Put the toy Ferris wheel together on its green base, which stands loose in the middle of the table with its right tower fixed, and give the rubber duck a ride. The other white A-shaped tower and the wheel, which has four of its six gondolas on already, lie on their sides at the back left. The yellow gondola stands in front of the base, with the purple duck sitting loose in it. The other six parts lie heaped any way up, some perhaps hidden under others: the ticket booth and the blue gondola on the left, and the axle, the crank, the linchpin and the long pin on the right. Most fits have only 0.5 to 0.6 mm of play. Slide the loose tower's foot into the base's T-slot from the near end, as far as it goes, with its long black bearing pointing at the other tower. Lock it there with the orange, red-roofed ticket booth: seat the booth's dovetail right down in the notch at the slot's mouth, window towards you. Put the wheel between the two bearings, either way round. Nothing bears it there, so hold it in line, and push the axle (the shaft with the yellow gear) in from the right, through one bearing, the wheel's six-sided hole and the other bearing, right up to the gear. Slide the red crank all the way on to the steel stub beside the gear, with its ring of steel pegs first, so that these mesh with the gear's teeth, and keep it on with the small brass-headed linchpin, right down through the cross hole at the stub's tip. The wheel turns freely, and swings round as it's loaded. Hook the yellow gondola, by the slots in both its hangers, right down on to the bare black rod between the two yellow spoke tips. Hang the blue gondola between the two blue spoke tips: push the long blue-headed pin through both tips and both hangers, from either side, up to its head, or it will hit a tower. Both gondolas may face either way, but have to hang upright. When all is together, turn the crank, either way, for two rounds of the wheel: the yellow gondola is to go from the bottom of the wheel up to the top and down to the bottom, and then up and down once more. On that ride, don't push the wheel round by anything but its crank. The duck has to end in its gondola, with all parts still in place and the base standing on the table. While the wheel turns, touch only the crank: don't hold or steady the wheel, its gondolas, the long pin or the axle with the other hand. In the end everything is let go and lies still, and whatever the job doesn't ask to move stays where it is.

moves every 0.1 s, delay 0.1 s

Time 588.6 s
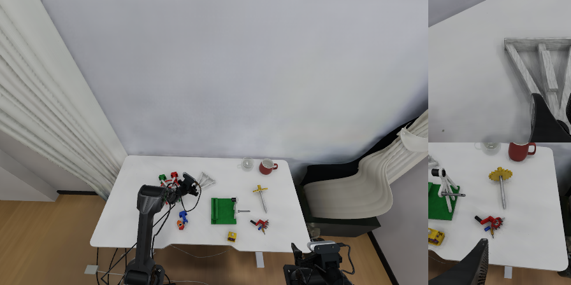C549 R592692290496566575600497508100 L477760387544562565581503442023

L510504500501502497500
L510504500501502497500
L509502501501502497500
L508499502501502498500
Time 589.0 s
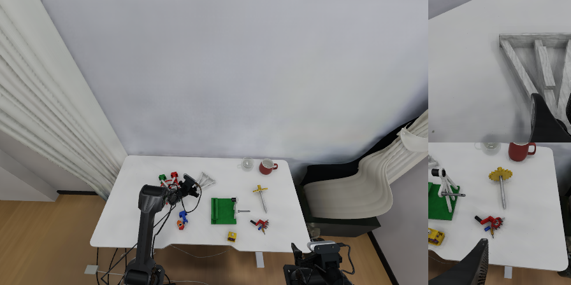C549 R592692290496566575600497508100 L478762386546562564581501441023

L507497502
L506496502
L505496502
L505496502
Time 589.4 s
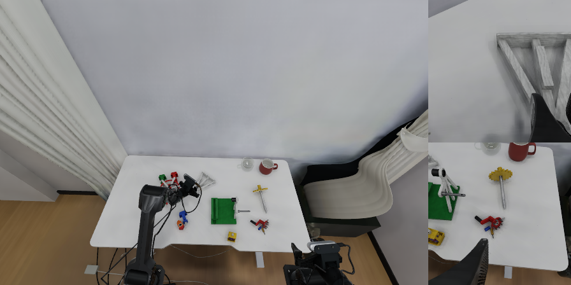C549 R592692290496566575600497508100 L478763386547562563580501440023

L505497502
L505496502
L505496502
L505496502
L505496502
L505496502
L505496503
L503497502
L502499501
hold
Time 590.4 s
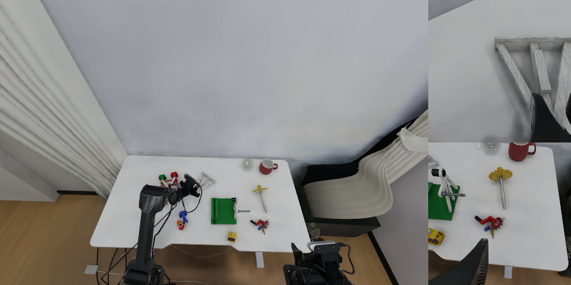C549 R592692290496566575600497508100 L479762387548561564580501440023

hold
L501499501
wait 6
L506506505
L510511510
L510511509
L507512508
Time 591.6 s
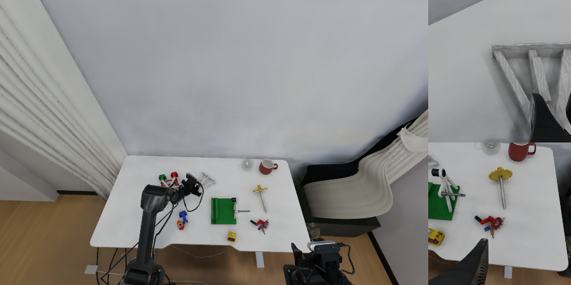C549 R592692290496566575600497508100 L482763389549559564579501438023

L504512508
L503511509
L501509506
L501508505
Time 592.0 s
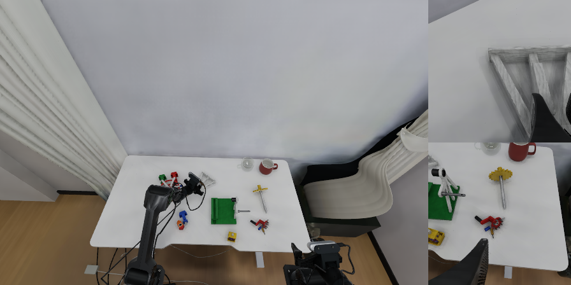C549 R592692290496566575600497508100 L485766392549559564578501438023

L501508504
L501508504498499500500
L501508504
L501508505
